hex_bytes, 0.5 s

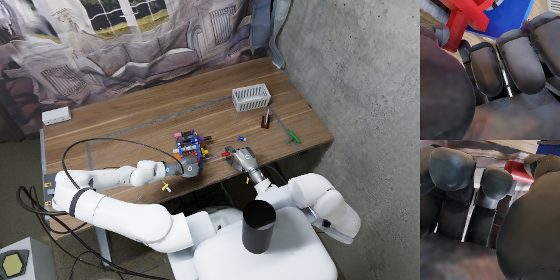R 83 1170 691, -54 62 57, -4 66 -75, 12, tips -44 -155 228, -44 -177 229, -8 -128 156, 13 -124 144, 20 -139 139. L -78 1163 613, 0 76 65, 96 -19 23, 14, tips -49 159 222, -49 182 223, -16 144 139, 0 148 130, 17 150 127. Camera 1238, 0 83 55, 100 0 0

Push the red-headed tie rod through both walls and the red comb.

76A82383F800800800FFF800800800800800800800800800800800800800800800800800800800800800FFF800800800800800800800800800800800800800800800
